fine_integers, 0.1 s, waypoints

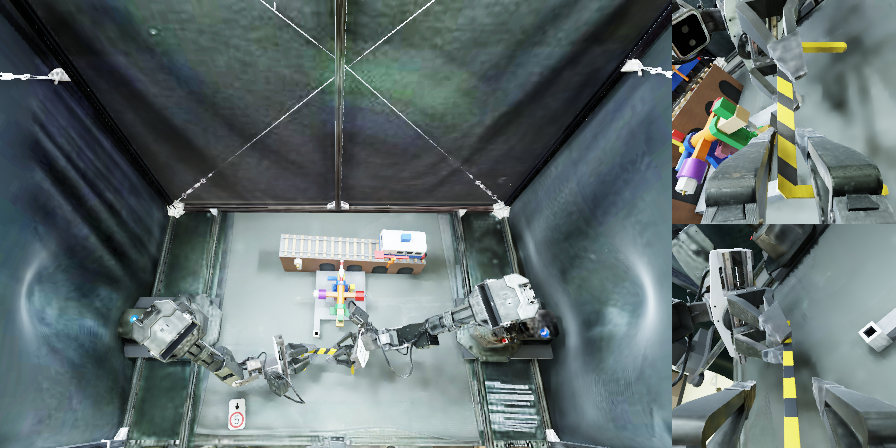R -90 18 99, -13 92 -38, 64 -21 -74, 43. L -84 69 94, 27 -95 -17, -77 -11 -63, 13. Camera -228 7 1228, 44 0 -90, 0 -100 0
-8976,1761,9928,-18219,-7636,-3329,4330,-8411,6916,9398,11768,-18082,17320,1308

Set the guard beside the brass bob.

-8629,2013,9857,-18312,-7624,-3411,4408,-8408,6917,9396,11832,-18030,17322,0
